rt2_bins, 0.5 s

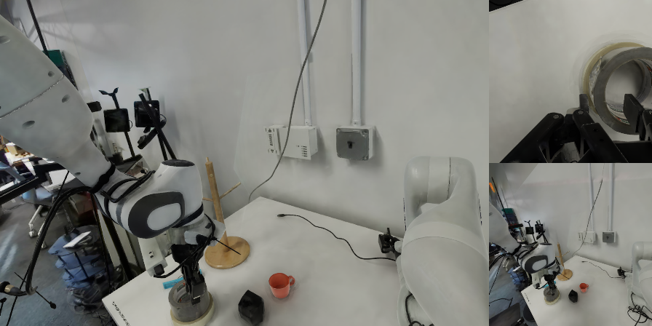R 421 115 99, -12 4 -99, 11 99 3, 41. Camera 303 -414 600, 50 80 -33, 81 -57 -15

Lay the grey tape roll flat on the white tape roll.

0 128 128 132 128 128 128 134
